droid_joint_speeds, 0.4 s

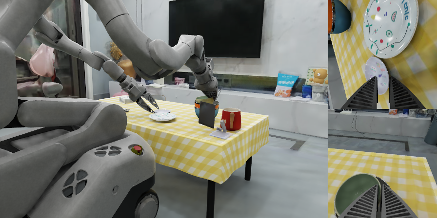R joints -39 -30 -8 -104 39 -57 -9, 680 -245 116, 76 14 -64, 17 -98 -1, 6. L joints -2 53 93 -106 23 23 -18, 587 64 28, 58 -39 -71, -58 41 -70, 25. Camera -444 -872 338, 75 63 -22, 65 -76 0

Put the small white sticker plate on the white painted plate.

[-0.02, 0.00, -0.04, 0.08, -0.04, 0.10, 0.03, 1.00, -0.01, -0.06, -0.01, 0.08, -0.01, -0.02, 0.00, 0.80]
